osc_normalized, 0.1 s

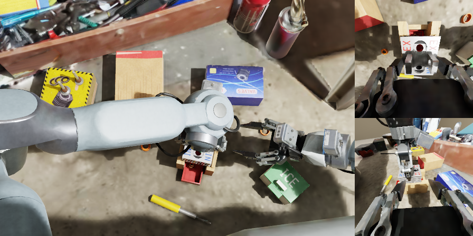R 313 -106 150, 33 83 -45, 93 -37 -1, 62. L 316 -15 102, 0 0 -100, -32 -95 0, 73. Camera 110 67 1177, 26 -3 -97, -13 -99 0

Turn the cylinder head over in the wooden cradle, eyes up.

[0.006, -0.043, -0.041, -0.059, 0.059, -0.064, 0.21, -0.010, 0.005, 0.070, 0.002, 0.004, -0.003, -0.78]
